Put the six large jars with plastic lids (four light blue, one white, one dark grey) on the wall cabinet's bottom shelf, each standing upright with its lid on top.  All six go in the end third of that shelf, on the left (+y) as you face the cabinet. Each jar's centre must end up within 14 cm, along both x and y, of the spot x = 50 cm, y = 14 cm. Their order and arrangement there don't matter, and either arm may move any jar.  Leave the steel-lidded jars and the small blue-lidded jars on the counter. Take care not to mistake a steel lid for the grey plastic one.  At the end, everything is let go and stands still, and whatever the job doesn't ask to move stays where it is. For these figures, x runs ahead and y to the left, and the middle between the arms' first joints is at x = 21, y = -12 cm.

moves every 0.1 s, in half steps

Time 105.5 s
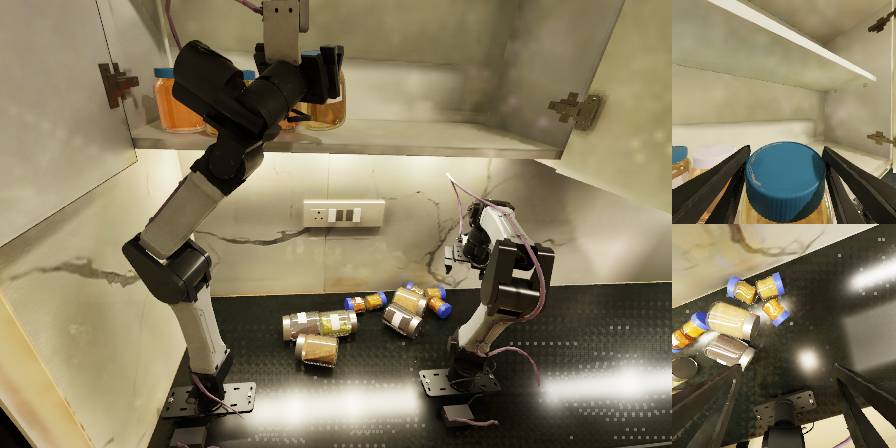C528 R605636432506597523597499478089 L492494392534459585593501463072

L356478564510434488490
L383482541510450488490
L407486527509460490490
L428488516507474491490
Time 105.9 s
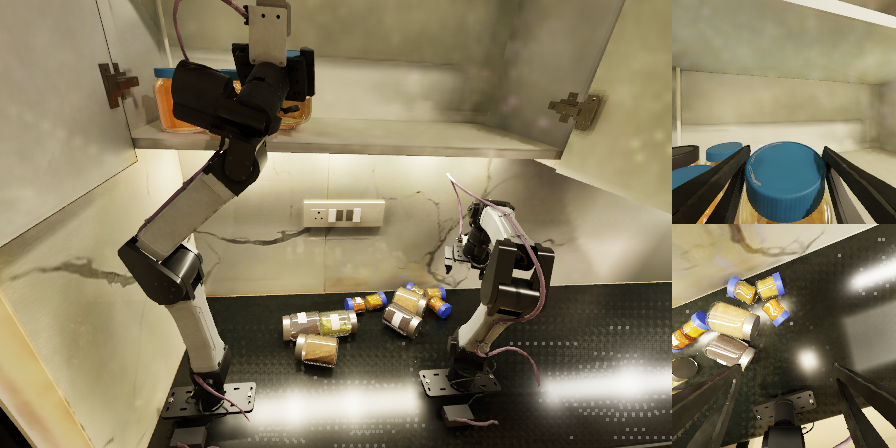C528 R605636432506597523597499478089 L478495401509459591600502491072

L441490510505482491490
L453498508500488488490
L459506509496492487490
L465510508493494485490
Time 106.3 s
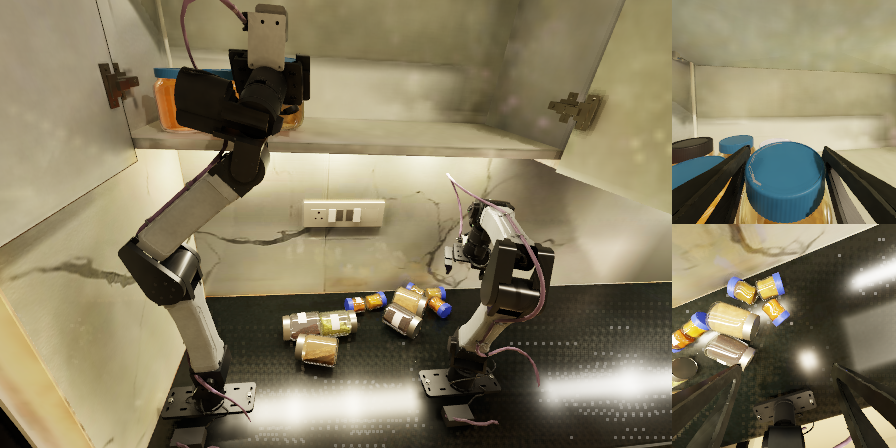C528 R605636432506597523597499478089 L475499404502464593600502499072

L469510507494496487490
L473508506494496487490
L474508504494498489490
L482504503497498492490
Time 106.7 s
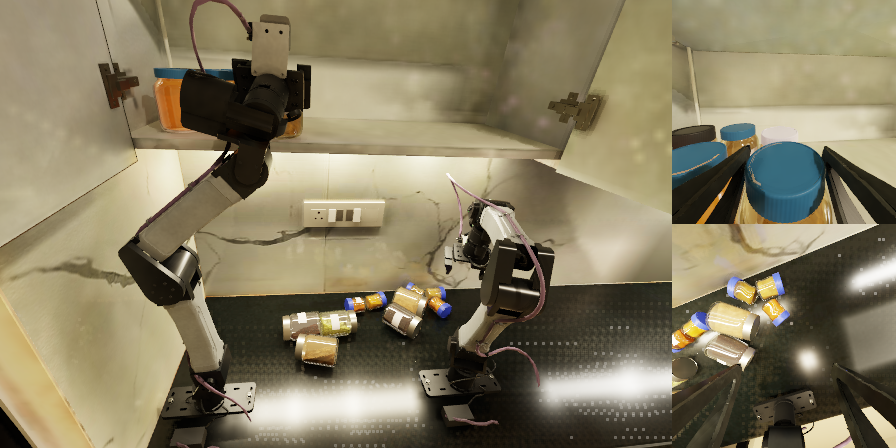C528 R605636432506597523597499478089 L475503406499471596600502502072

L488502502497498496490
L488498500
L488496500
L488496500
L488496500
L488496500
L488496500
L488496500
L488496500
L488496500
L490496500
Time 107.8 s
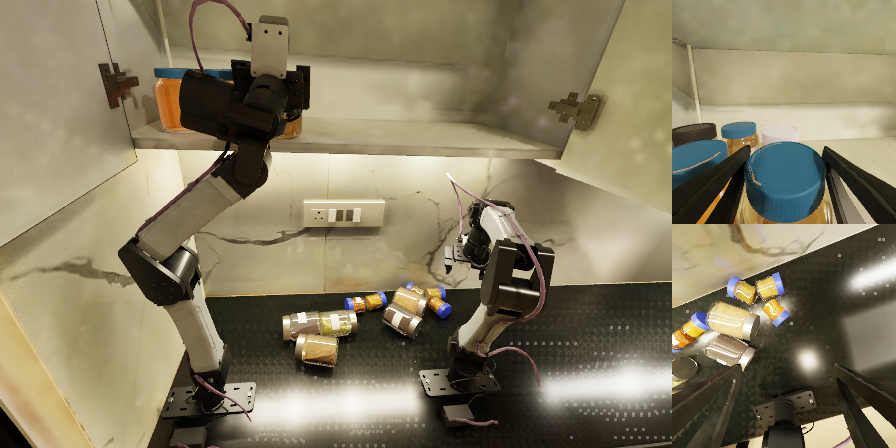C528 R605636432506597523597499478089 L474504406498472596600502502072

L492496499
L492496499
L492496499
L494496499
L494498499
L496498501
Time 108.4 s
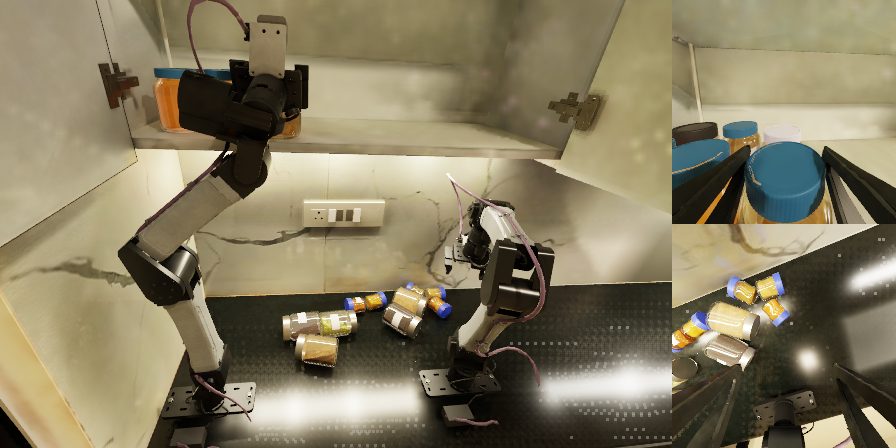C528 R605636432506597523597499478089 L474503406498473596600501503072

hold
hold
hold
hold
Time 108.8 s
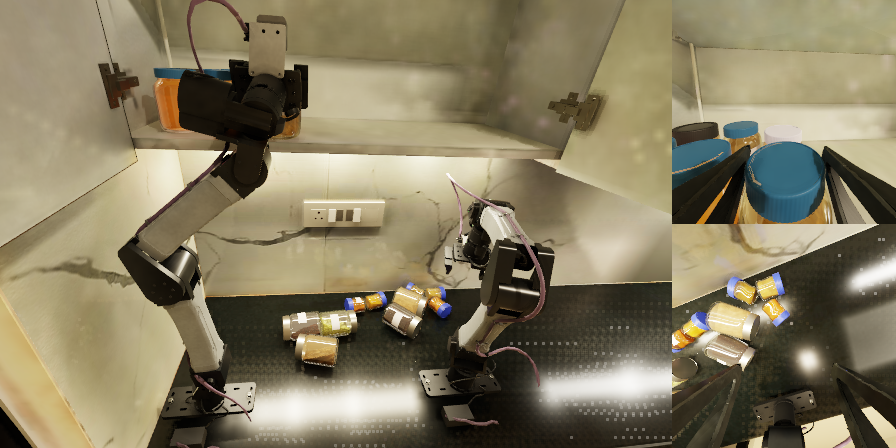C528 R605636432506597523597499478089 L473503406497473596600501503072

L500496498502502500519
L500494498504500501519
L494478491512502500517
L489462482520504499500
